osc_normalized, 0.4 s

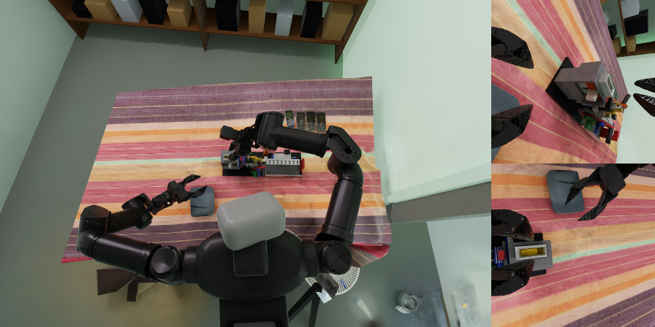R 451 70 220, 5 48 -87, 99 -16 -3, 32. L 353 225 85, 48 -73 -49, -83 -56 1, 57. Camera 66 0 1286, 30 0 -96, -5 -100 -2

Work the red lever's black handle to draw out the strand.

[-0.016, -0.022, 0.122, 0.019, 0.028, -0.115, 0.30, -0.002, -0.001, -0.001, 0.000, 0.000, 0.000, -0.26]
